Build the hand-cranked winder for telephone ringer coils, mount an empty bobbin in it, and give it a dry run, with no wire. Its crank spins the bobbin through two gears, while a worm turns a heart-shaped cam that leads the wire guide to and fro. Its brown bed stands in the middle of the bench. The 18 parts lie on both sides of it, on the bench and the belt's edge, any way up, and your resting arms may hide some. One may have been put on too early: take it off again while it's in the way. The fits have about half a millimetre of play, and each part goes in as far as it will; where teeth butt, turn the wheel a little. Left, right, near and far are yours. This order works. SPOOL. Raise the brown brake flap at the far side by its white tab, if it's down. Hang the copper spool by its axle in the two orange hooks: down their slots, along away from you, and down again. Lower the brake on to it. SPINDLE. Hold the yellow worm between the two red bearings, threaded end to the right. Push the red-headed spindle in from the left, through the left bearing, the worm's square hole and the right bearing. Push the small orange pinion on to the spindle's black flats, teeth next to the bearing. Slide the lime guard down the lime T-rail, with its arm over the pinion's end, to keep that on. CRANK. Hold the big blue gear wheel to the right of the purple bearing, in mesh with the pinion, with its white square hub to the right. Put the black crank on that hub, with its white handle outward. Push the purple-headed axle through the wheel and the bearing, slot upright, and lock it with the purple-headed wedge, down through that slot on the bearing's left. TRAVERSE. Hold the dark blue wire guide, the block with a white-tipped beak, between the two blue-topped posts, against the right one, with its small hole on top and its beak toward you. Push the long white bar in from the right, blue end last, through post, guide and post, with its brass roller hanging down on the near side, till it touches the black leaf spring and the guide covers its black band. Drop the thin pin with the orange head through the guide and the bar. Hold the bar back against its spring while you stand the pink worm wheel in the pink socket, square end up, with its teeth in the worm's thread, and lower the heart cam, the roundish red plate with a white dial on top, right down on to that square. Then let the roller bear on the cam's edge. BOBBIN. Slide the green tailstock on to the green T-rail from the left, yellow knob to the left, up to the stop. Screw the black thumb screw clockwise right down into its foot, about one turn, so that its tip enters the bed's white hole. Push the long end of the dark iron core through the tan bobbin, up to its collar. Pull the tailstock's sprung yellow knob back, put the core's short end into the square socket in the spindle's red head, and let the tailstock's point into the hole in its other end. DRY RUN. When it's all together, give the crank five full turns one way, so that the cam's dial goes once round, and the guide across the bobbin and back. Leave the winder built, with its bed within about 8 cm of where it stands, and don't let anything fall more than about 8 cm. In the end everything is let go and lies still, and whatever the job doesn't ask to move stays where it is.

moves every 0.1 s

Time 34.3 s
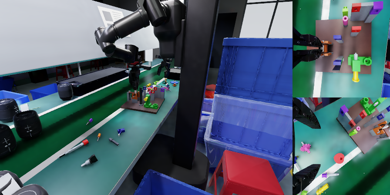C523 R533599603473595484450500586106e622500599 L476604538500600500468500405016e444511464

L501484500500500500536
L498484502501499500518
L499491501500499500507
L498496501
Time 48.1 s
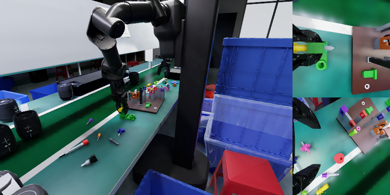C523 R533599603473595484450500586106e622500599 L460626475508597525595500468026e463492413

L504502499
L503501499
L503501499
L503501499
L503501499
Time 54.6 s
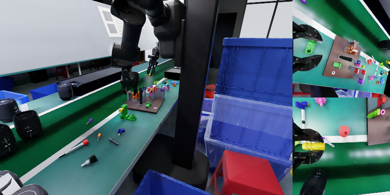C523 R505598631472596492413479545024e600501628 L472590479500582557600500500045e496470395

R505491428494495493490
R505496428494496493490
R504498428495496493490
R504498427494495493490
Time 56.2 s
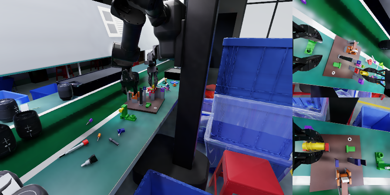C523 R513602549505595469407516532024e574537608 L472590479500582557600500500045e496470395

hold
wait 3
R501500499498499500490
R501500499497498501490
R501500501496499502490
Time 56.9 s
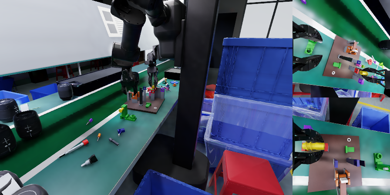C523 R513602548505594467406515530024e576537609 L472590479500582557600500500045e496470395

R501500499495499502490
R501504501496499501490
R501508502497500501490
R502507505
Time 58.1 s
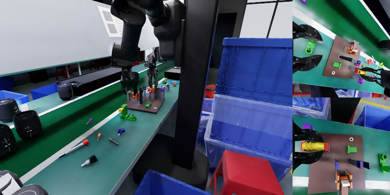C523 R513606549506596471406515530024e574538608 L472590479500582557600500500045e496470395

R501502501e497499503
Re496499503
hold
hold
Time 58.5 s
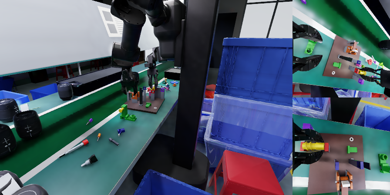C523 R513606549506596471406515530024e574538608 L472590479500582557600500500045e496470395

R500505501
R500509500
R500511499
R500510499
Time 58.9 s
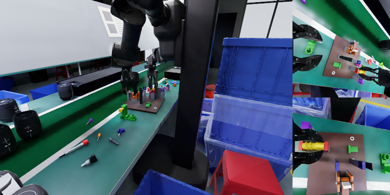C523 R513610549506596471406515530024e574538608 L472590479500582557600500500045e496470395

R501506499
R501502499
hold
hold
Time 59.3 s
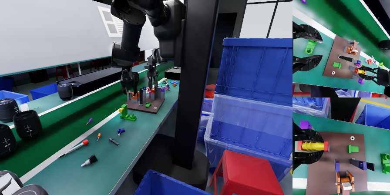C523 R513610549506596472406515530024e574538607 L472590479500582557600500500045e497470395

L497500495497501501511
L493501491494502502511
L483501480487505506508
L477502471481508509500
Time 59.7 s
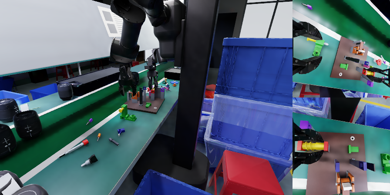C523 R513611549506596471406515530024e574538607 L468592472499589545600504494054e496469395

L470503464476510511500
L467505460472511512500
L468506462473511511500
L472507466476510510500
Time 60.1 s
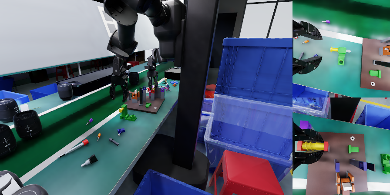C523 R513611549506596471406515530024e574538607 L455594454487599508596514476055e488472397

L478507472481508508500
L485506479485507505500
L490505486490504504500
L494504491494502503500
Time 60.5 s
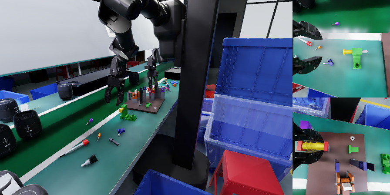C523 R513611549506596471406515530024e574538607 L449596446479597490592516465055e480477400

L493503490494502502500
L493504487492503502500
L484507477485505506500
L478511469480508508500
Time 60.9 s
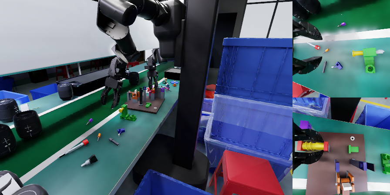C523 R513611549506596471406515530024e574538607 L442597439471592475588516456055e474484404

L476518461475510509500
L474521453471510510500
L475527455472510510500
L474531458474510510500
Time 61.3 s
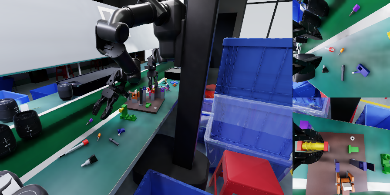C523 R513611549506596471406515530024e574538607 L432606422454572449579508439055e467501414

L477528467479508508500
L483524474483506506500
L489516484490504504500e510525510
L493510490494502503500e513516501
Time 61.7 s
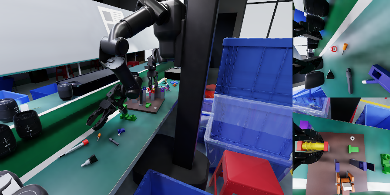C523 R513611549506596471406515530024e574538607 L425615413444557440574501432055e465513423

L497504492497500502500
L499502499
hold
hold
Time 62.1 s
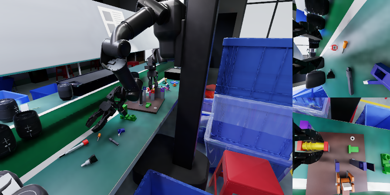C523 R513611549506596471406515530024e574538607 L425615412444555439574500432055e467515423

hold
hold
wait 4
L499506499
L497513498
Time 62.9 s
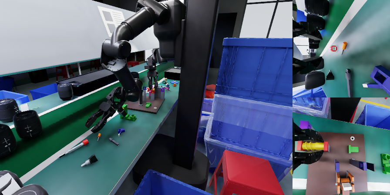C523 R513611549506596471406515530024e574538607 L424617412443555439573501432055e468517424

L496525495
L493535493
L491530488
L488521484
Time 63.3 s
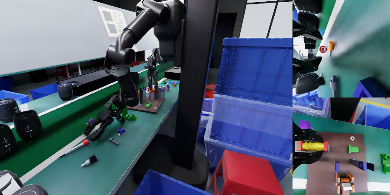C523 R513611549506596471406515530024e574538607 L421629409443556440573501432055e472523427

L490511486
L494507492e507503498
L497504496e505501497
L501501496
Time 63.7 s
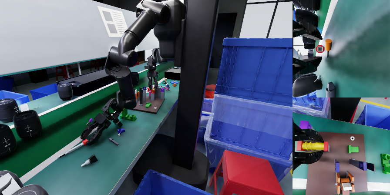C523 R513611549506596471406515530024e574538607 L418632406443555439573501432055e474525427

hold
hold
hold
L501500499500500499460
L501500499500500499460
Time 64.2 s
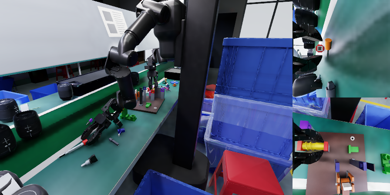C523 R513611549506596471406515530024e574538607 L418632406443555439573500432037e474525427

L500500500500500499460
L500500501500500500472
L500500501500500500475
L500500500500500500475
L500500500500500500475
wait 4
L501494502
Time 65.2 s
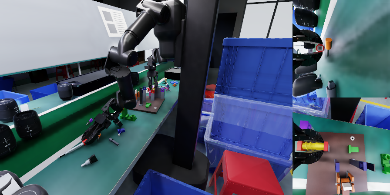C523 R513611549506596471406515530024e574538607 L419631406444556439573500432026e474524426

L502488503
L509476504500499499490
L517468505501497497490
L536471501502491492490
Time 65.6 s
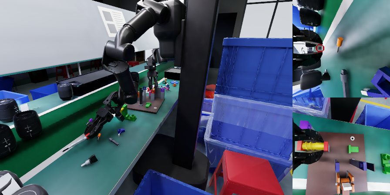C523 R513611549506596471406515530024e574538607 L425622407449558436577497436026e471517421

L551475497503487489490
L558478497503485487490
L560478496503484486490
L559477497503484486490e508476480
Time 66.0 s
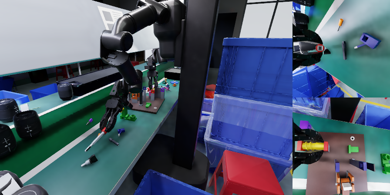C523 R513611549506596471406515530024e574538607 L449612405476568430587483454026e471506414

L561477495503484486490
L562478495503484486490
L563477495502483486490
L561477496502483486490
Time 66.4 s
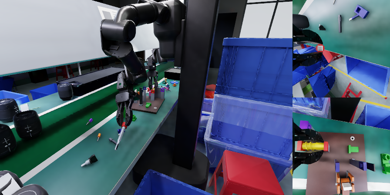C523 R513611549506596471406515530024e574538607 L476603403508572431590465475026e474496407

L561477496503484486490
L560477499503483487490
L561477502503482486490
L559479512504480486490
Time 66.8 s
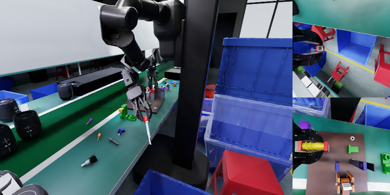C523 R513611549506596471406515530024e574538607 L503594403541569440585447497026e476487403

L557481519504478486490
L551486532505475487490
L545489540505474488490
L538495549505473490490
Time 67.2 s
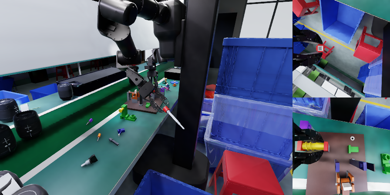C523 R513611549506596471406515530024e574538607 L527587417573560466568430521026e476482403

L532498552505473491490
L528501555505474491490
L527502555504475491490
L527502556504474491490
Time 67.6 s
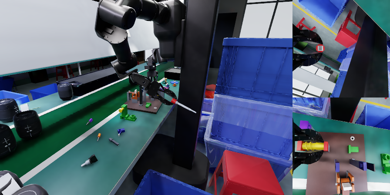C523 R513611549506596471406515530024e574538607 L540587442587550502545419538026e474486404

L529502555503474490490
L524504554502472490490
L519505555502470490490
L506509549500469490490
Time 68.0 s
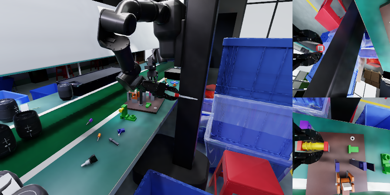C523 R513611549506596471406515530024e574538607 L547588467583536542514413547026e475492405

L497511546499469489490
L483516542497469491490
L475517540497469491490
L464519537496469491490
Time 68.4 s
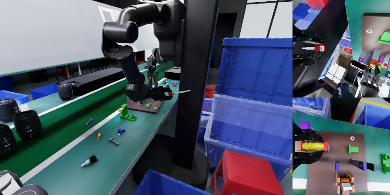C523 R513611549506596471406515530024e574538607 L538594486560528575480415548026e477500407

L457522534495469491490
L450524532494469492490
L448523532494469493490
L452522529494471493490
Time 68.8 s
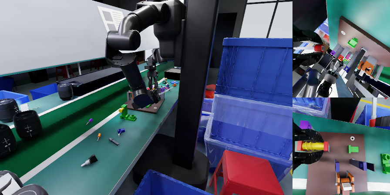C523 R513611549506596471406515530024e574538607 L517603500524530592449423538026e479508410

L456520526495473493490
L464516522496479495490
L472513518497483496490
L482509511498489497490
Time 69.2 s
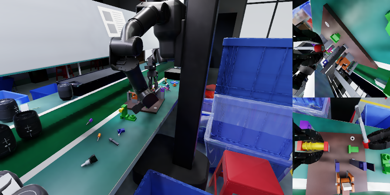C523 R513611549506596471406515530024e574538607 L503609508499534594434429525026e481513412

L490505507499493498490
L494503502499497500490
L498501501
hold
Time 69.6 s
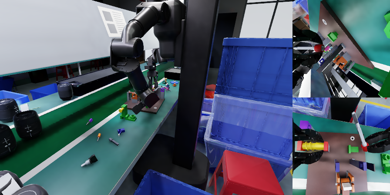C523 R513611549506596471406515530024e574538607 L501610510495535594432430523026e481514412

hold
L498501498498497500490
L496503496496494500490
L493506490491489499490
L490509486487484498490
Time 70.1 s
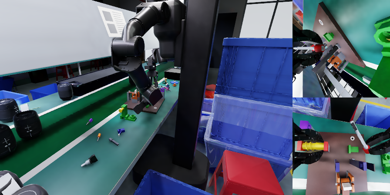C523 R513611549506596471406515530024e574538607 L497613507483544588430432521026e483512410

L490509481484480496490
L491509477483478494490
L495507477485481492490
L497505480487484491490
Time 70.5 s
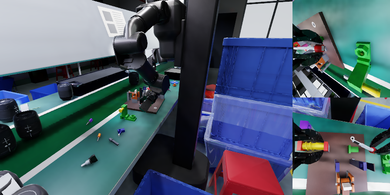C523 R513611549506596471406515530024e574538607 L493617497466565567419444514026e485509408

L497504485490488493490
L498502490494492495490
L498501493496495497490e508497495
L498500494497497498490e510497495
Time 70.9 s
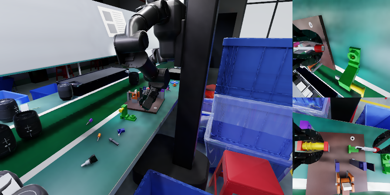C523 R513611549506596471406515530024e574538607 L493618493464574557414450509026e487508406

L500502489495494495490
L499504484492491493490
L499504477489486489490
L501505469486481485490
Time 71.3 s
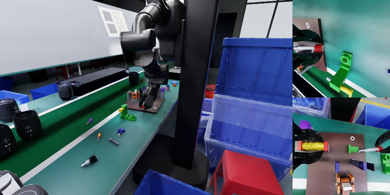C523 R513611549506596471406515530024e574538607 L493620487467584543407462503026e497507403

L504504458483478481490e574493489
L504503452481476479490e573498497
L503501454483478480490e558505506
L503499464487481483490
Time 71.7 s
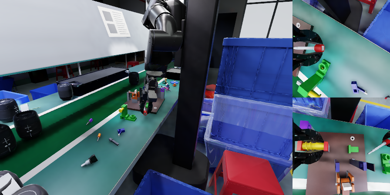C523 R513611549506596471406515530024e574538607 L497622470487598514402490480026e520508403

L501499473490485487490
L500499481492489490490
L497499488495493494490
L497500494498495497490e510508508
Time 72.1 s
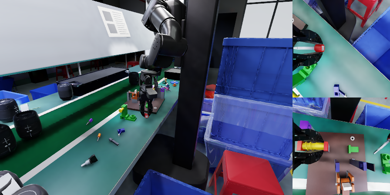C523 R513611549506596471406515530024e574538607 L498622462500600503406501467026e525512407

L498500497499498499490e509505505
L501500498
L502500498
hold
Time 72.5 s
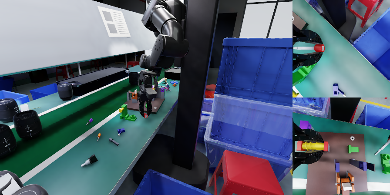C523 R513611549506596471406515530024e574538607 L498622462500600503406501466026e527513408

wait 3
L500505499
L500510500
L499516500
L498520501501499500490e514509511
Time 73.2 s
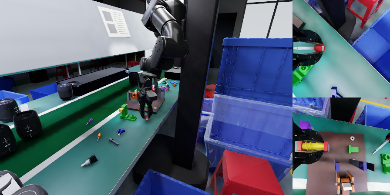C523 R513611549506596471406515530024e574538607 L498627461501600503406502466026e528515409

L498517500e518509512
L500513500
L498508500
L498506501
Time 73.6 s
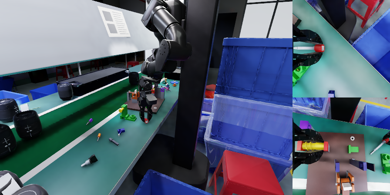C523 R513611549506596471406515530024e574538607 L499631461501600503406502465026e532517412

L498503502e509503506
L498501501e509502505
hold
hold
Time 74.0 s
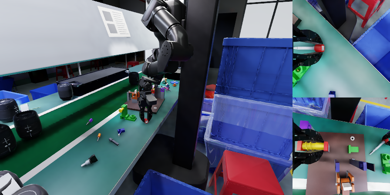C523 R513611549506596471406515530024e574538607 L498632462501600503406502465026e534518413

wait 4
L500500500500500501531
L500500500500500500531
L500500500500500500527
L499500500500500500511
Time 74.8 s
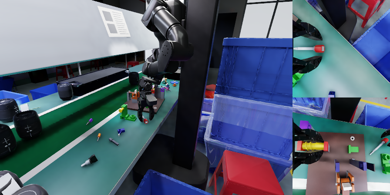C523 R513611549506596471406515530024e574538607 L499632462501600503406502465053e534518413

hold
hold
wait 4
L500493500
L499486500
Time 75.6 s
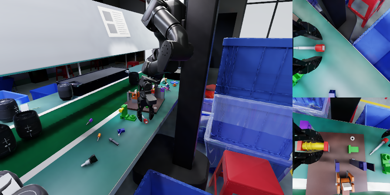C523 R513611549506596471406515530024e574538607 L498630461501600503406502465054e534517413

L499475497499501501500
L499468493498502502500e503485491
L494478481493507504500e494489490
L490492469487511506500
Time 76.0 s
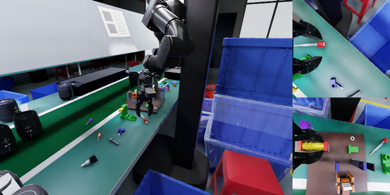C523 R513611549506596471406515530024e574538607 L495621455496600495404494472054e532513409

L486503457481516508500
L481508449478520510500
L480510448477522511500
L480510450477522511500e485510504
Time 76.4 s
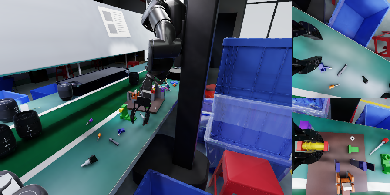C523 R513611549506596471406515530024e574538607 L485623433474591468403474504054e520515407

L481507460478524511500e493513508
L484506467479525510500
L485504480481527510500
L481501488483528511500
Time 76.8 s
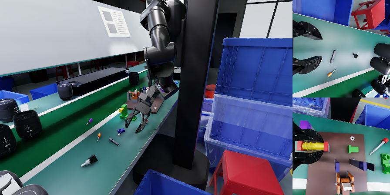C523 R513611549506596471406515530024e574538607 L476624421446573458418466547054e517520410

L482500499485529510500e508511510
L484498506486530509500e512509509
L488497510486530508500
L490497514487531508500
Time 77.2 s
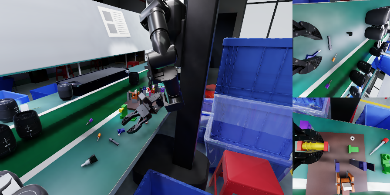C523 R513611549506596471406515530024e574538607 L468622424421556475452470582054e519523413

L491498518489532507500
L497499517489532506500e511499501
L505500517490533505500e515497500
L512501511489531504500
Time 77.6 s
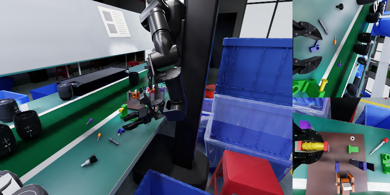C523 R513611549506596471406515530024e574538607 L466621433411546508499480598054e521524414

L519503510490532503500
L525504513492533502500
L532505513492533501500
L536506514493533500500e509501503
